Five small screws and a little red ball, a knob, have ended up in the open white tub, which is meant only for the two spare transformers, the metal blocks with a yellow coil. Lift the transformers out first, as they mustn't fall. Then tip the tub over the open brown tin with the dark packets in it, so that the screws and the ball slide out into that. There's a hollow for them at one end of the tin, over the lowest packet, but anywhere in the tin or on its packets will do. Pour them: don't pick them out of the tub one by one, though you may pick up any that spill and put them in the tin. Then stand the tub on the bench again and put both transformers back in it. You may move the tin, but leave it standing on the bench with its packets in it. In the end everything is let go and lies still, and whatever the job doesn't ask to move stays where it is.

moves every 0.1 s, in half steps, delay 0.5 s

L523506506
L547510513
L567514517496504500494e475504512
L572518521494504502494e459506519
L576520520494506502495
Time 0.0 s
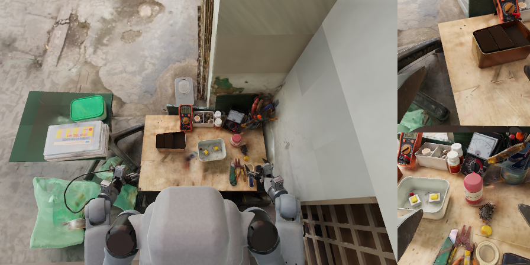C570 R576771312473558577594500533102e584722164 L417771309522556580597499474101e419726161

L555512512498506500500
L551512512496506500500
L557522518492506505500e457524541
L574522523490508505500e448534556
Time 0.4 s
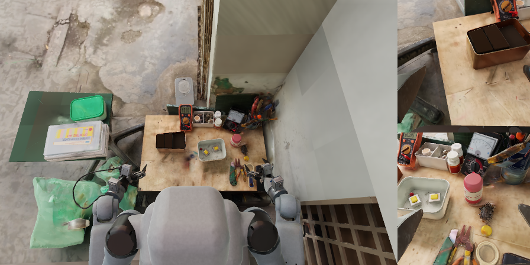C570 R576771312473558577594500533102e584722164 L426775313521559578597500474097e417728163

L555514512494508502500
L555512514496506502493
L557522516492506505493
L573530513488512507494e350476647
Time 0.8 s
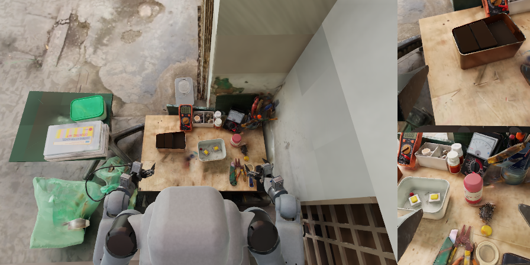C570 R576771312473558577594500533102e584722164 L437779315522563575596501471096e410731169

L549522510492508507500e404486611
L549518512494508504495
L561524516492506505500
L568528519490510507500e457514654
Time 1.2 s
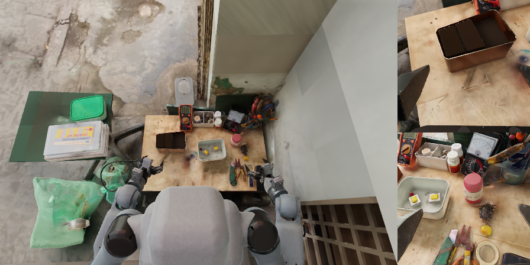C570 R576771312473558577594500533102e584722164 L449782319523567571595501468091e396733182

L549518514494508504500e472504610
L544516519496506506500
L557524518490508507500
L568528521488510507500e510516640
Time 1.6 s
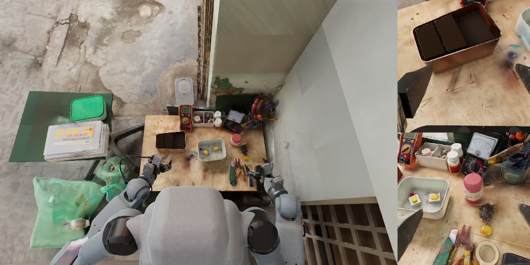C570 R576771312473558577594500533102e584722164 L459788321523572565594502465086e379732205

L544516521496508506500
L545516519494508504491
L553526518488508507491e528504612
L564526525489510509493e540500629
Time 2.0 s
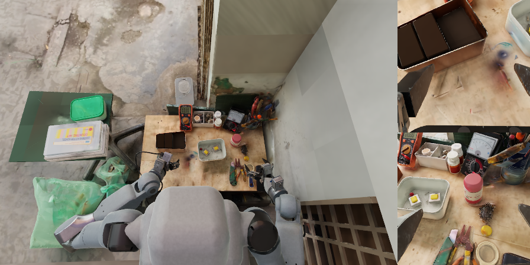C570 R576771312473558577594500533102e584722164 L470793323524577559592502460085e376735228

L542516521494506506500
L540518521493508509493
L551528518485510509494e546482607
L560526528487512511495
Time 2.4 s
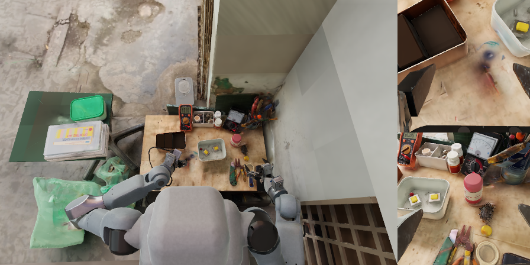C570 R576771312473558577594500533102e584722164 L481798326524582552589503455078e380738249

L554528530485512513493
L558532524481514515494e570440627
L532518530489510513500e551442596
L526516528491508511493
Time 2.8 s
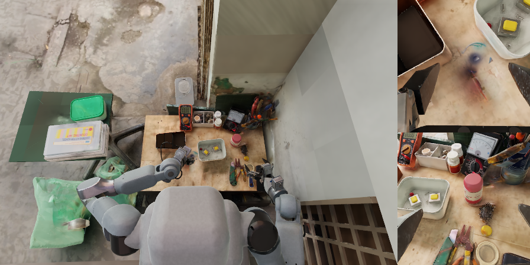C570 R576771312473558577594500533102e584722164 L492803328523588542586502449071e388736270

L529522518485510511494
L529516516489510509495e553432572
L514512523493508511500e549426563
L513514515491508509500
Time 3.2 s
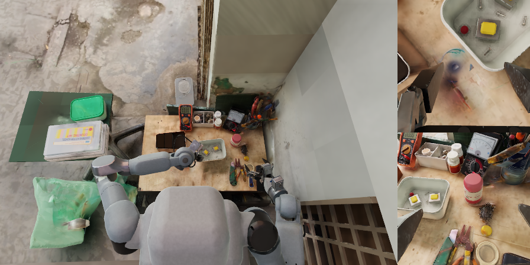C570 R576771312473558577594500533102e584722164 L504808332519594530581503441065e401728292

L515510517490506507500
L509508513492504507500e545444537
L505506514496504506500e538450529
L503506514
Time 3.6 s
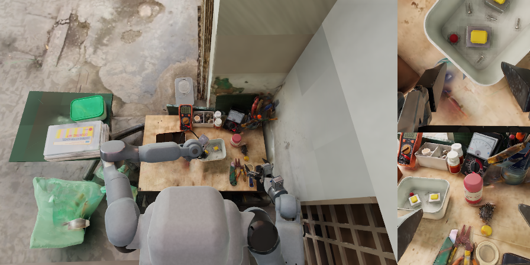C570 R576771312473558577594500533102e584722164 L509812333515597518576501436059e411717305

L505508510498500502500
L508508505e529464518
L508508503498502502500e536454521
L501504510
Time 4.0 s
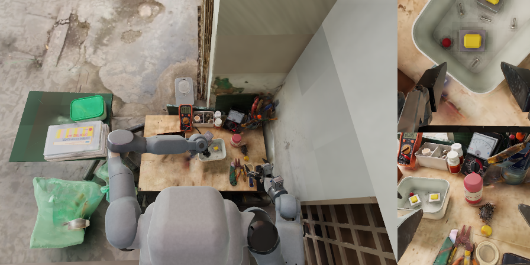C570 R576771312473558577594500533102e584722164 L513813334512599512574500432059e419708312

L500502506
Le508486505
Le506486504
L498498504
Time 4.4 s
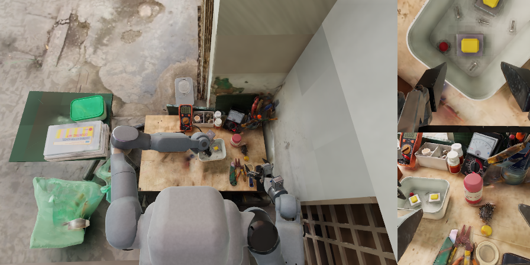C570 R576771312473558577594500533102e584722164 L514815335511599510573499432059e424703315

hold
hold
L506520506
L513542509
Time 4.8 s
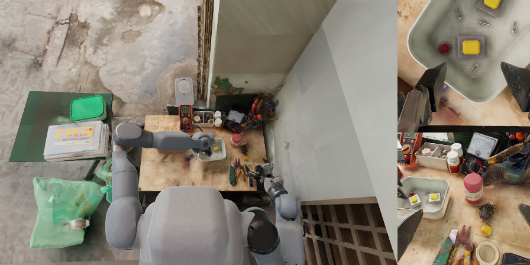C570 R576771312473558577594500533102e584722164 L514815335510599511573500432059e427700316

L508558503e534516503
L504562502e534514503
L496550506
L498540506
L500528502
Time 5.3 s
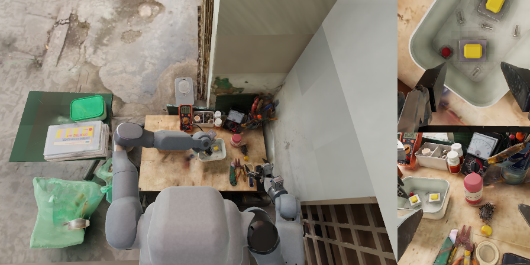C570 R576771312473558577594500533102e584722164 L516819337510599511573500432059e429700316

L502522500
L500514500498500500460e514494503
L500506498498500500460e512490503
L498500504500500502460
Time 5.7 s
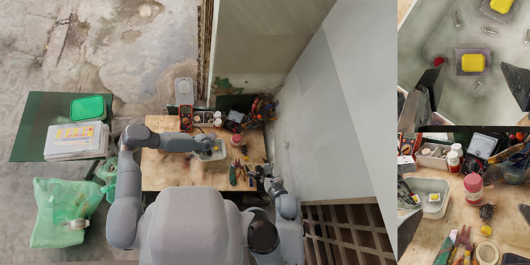C570 R576771312473558577594500533102e584722164 L516829338510599511573500432059e434704317

L500500502500500500461
L500500500500500500460
L500500500500500500460
L500488500
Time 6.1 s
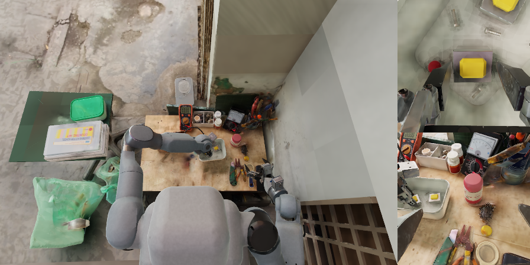C570 R576771312473558577594500533102e584722164 L517832337510599510573500432040e435705316

L500478500
L500462500
L502454500
L502468500
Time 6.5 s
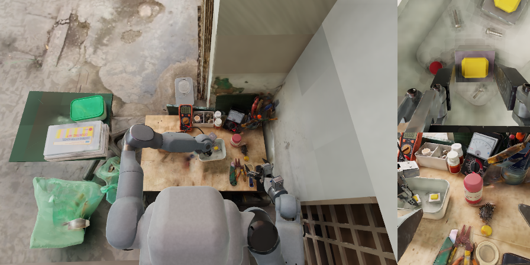C570 R576771312473558577594500533102e584722164 L517832337510599510573500432040e436704317

L502488498
L498500496
hold
hold
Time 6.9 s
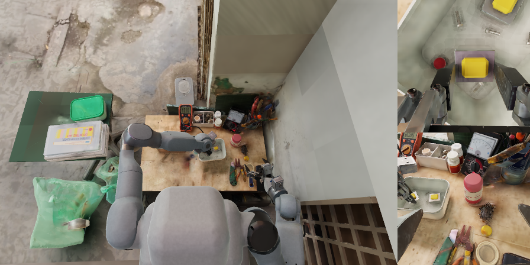C570 R576771312473558577594500533102e584722164 L516825338510599510574500432040e435701317

hold
hold
hold
L499476492
L497452486
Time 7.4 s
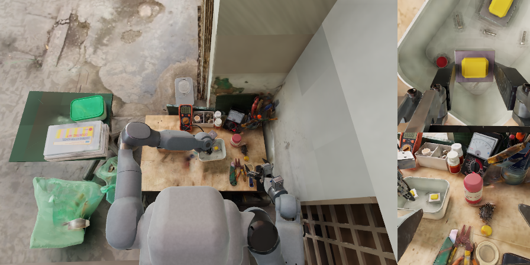C570 R576771312473558577594500533102e584722164 L517824338510599510573500432040e433699318

L487434459
L475432430
L476458416
L480478423
L479490429
L479518439
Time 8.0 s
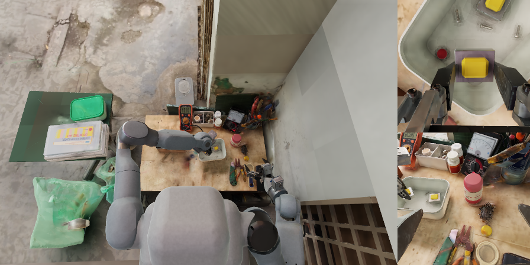C570 R576771312473558577594500533102e584722164 L514816334509599510574500433040e430696317

L482542445
L485540461
L490542477
L497546492
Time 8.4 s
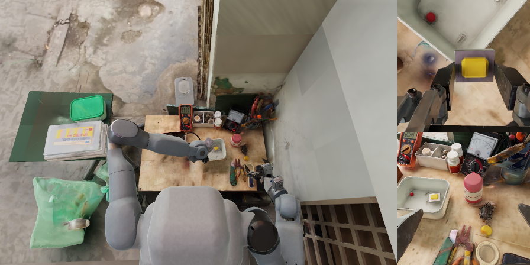C570 R576771312473558577594500533102e584722164 L509811319510599510573500432040e423692316

L495540490
L500534494
L502532500
L500532498
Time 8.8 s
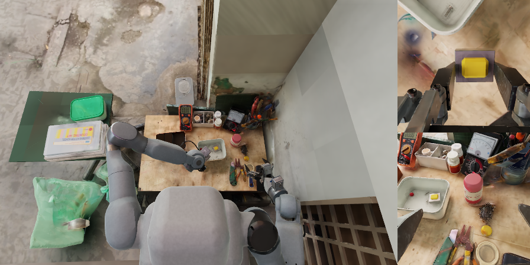C570 R576771312473558577594500533102e584722164 L507817312510599510573500432040e422696315

L502520500e498524494
L502516500e496522494
L502516500
L500516502
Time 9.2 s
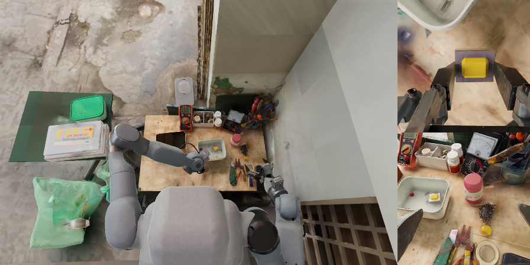C570 R576771312473558577594500533102e584722164 L506825310510599510573500432040e422701315

L500514500
L502514498
L502512498
L502510500502502500515
